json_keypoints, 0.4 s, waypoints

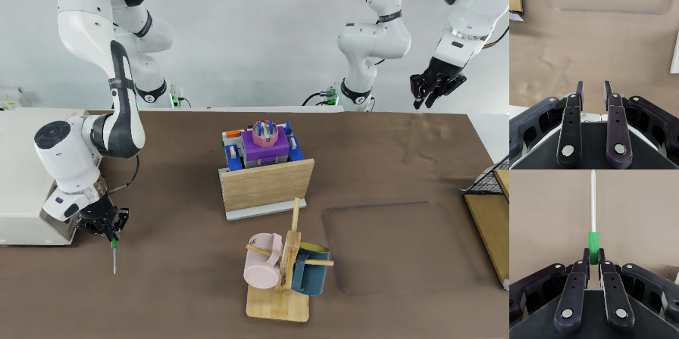R 673 -392 75, 20 7 -98, 22 -98 -2, 12. L 410 430 316, 0 0 -100, 11 -99 0, 28. Camera 1031 -35 884, -58 3 -81, 1 100 2
{"right": {"points": [649.2, -399.9, 192.5, 669.4, -376.2, 75.5, 676.4, -407.5, 74.8]}, "left": {"points": [410.2, 430.2, 435.9, 412.6, 406.1, 315.9, 407.4, 454.2, 315.9]}}

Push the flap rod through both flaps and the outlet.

{"right": {"points": [542.2, -302.7, 294.8, 566.3, -286.6, 177.9, 570.7, -306.1, 177.9]}, "left": {"points": [410.3, 430.2, 436.0, 412.7, 406.3, 316.1, 407.4, 454.0, 316.0]}}
